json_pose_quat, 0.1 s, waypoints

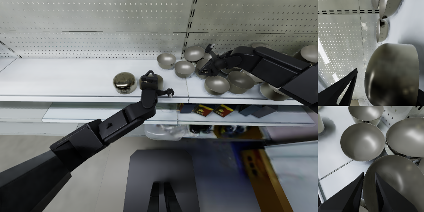R 656 -224 55, 38 50 -78, 80 -59 2, 27. L 562 60 94, 100 -2 -3, -3 1 -100, 68. Base. Camera 217 24 428, 49 0 -87, 0 -100 0
{"right": {"position": [0.656, -0.224, 0.055], "rotation": [0.142, -0.840, -0.428, -0.301], "gripper": 0.027}, "left": {"position": [0.562, 0.060, 0.094], "rotation": [0.490, -0.500, 0.515, -0.495], "gripper": 0.068}, "base": [0.000, 0.000, 0.000]}

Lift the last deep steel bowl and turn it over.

{"right": {"position": [0.653, -0.223, 0.048], "rotation": [0.144, -0.838, -0.434, -0.298], "gripper": 0.000}, "left": {"position": [0.575, 0.064, 0.089], "rotation": [0.459, -0.530, 0.546, -0.459], "gripper": 0.084}, "base": [0.000, 0.000, 0.001]}
